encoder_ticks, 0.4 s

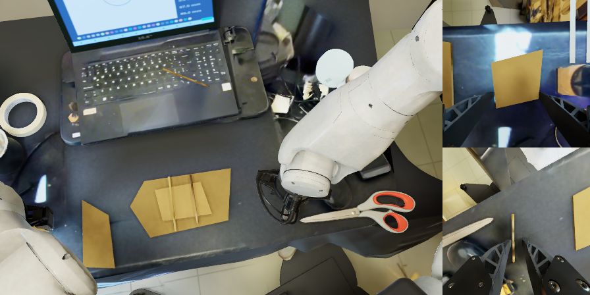R joints -145 70 110 -126 39 18 19, 268 -148 34, 0 1 -100, 74 67 1, 23. L joints -7 -77 101 -43 55 -39 47, 500 360 13, -10 7 -99, 42 91 2, 82. Camera 157 90 965, 28 -17 -94, -53 -85 0
398,2847,3298,609,2496,2257,2270,23,1965,1169,3200,1560,2668,1599,2587,82

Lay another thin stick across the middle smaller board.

398,2847,3298,609,2496,2257,2270,24,1964,1167,3200,1558,2667,1598,2583,66
